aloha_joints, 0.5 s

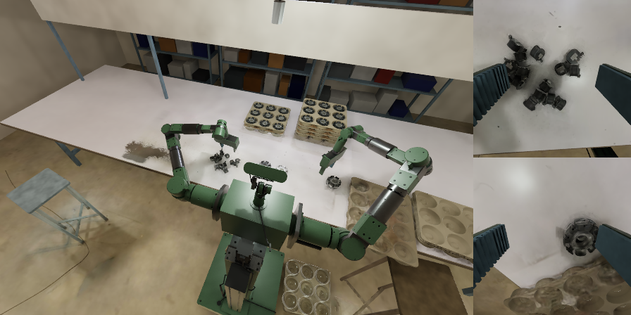R joints 39 69 -44 -80 132 75 -17, 485 -316 161, 0 0 -100, 82 -57 0, 86. L joints -15 52 -11 -118 -92 99 -74, 452 302 164, 31 0 -95, -10 -99 -3, 86. Camera -407 -39 1101, 63 21 -75, 33 -95 1
[-0.269, 0.915, -0.188, -2.064, -1.612, 1.729, -1.298, 1.00, 0.684, 1.204, -0.763, -1.400, 2.298, 1.301, -0.289, 1.00]

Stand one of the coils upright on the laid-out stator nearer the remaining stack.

[-0.136, 1.058, -0.107, -1.802, -1.638, 1.683, -0.838, 1.00, 0.684, 1.204, -0.763, -1.400, 2.298, 1.301, -0.289, 1.00]
